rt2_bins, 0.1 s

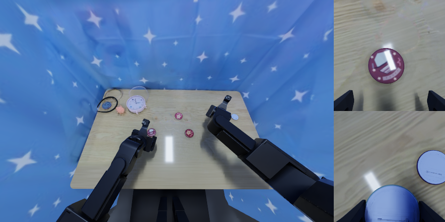R 513 -268 63, 48 -32 -81, -56 -83 0, 48. L 383 120 65, 54 -20 -82, -35 -94 0, 71. Base. Camera 218 27 613, 50 -1 -87, -1 -100 1

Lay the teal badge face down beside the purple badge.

0 129 126 126 128 128 127 241 131 128 125 129 129 128 72 128 128 128
